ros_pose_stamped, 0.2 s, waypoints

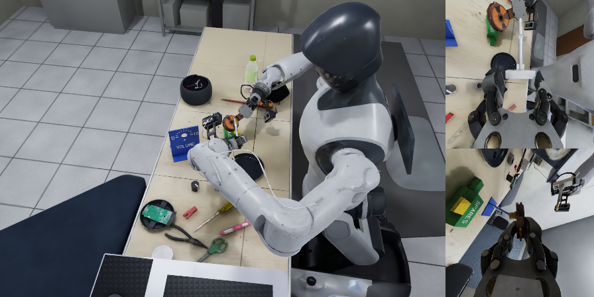R 352 -184 151, 41 89 -19, -37 35 86, 15. L 350 51 241, -28 -77 -57, -82 -11 56, 60. Camera 291 835 1122, 9 -64 -76, -99 -15 1
right_pose: {position: {x: 0.3516, y: -0.1837, z: 0.1506}, orientation: {x: -0.027, y: 0.770, z: 0.569, w: 0.288}}
right_gripper: {position: 0.0152}
left_pose: {position: {x: 0.3500, y: 0.0510, z: 0.2414}, orientation: {x: 0.738, y: -0.491, z: 0.110, w: 0.450}}
left_gripper: {position: 0.0603}

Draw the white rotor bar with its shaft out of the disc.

right_pose: {position: {x: 0.3517, y: -0.1838, z: 0.1507}, orientation: {x: -0.026, y: 0.770, z: 0.569, w: 0.289}}
right_gripper: {position: 0.0000}
left_pose: {position: {x: 0.3669, y: 0.0456, z: 0.2141}, orientation: {x: 0.740, y: -0.512, z: 0.133, w: 0.416}}
left_gripper: {position: 0.0201}
